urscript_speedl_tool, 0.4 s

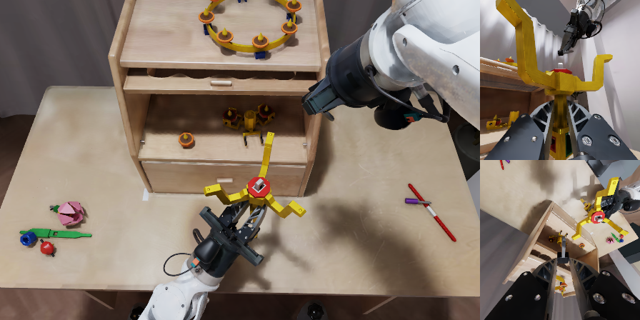R 109 428 370, -25 87 41, -79 6 -61, 19. L 36 629 298, 60 -50 62, 72 0 -70, 18. Camera 861, 0 85 52, 100 0 0

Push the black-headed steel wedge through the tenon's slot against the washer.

speedl(in_tool([-0.004, 0.083, 0.088, -0.08, -0.07, -0.07]), a=5) # right
rq_move(255) # right
speedl(in_tool([0.000, 0.000, 0.000, 0.00, 0.00, 0.00]), a=5) # left
rq_move(255) # left
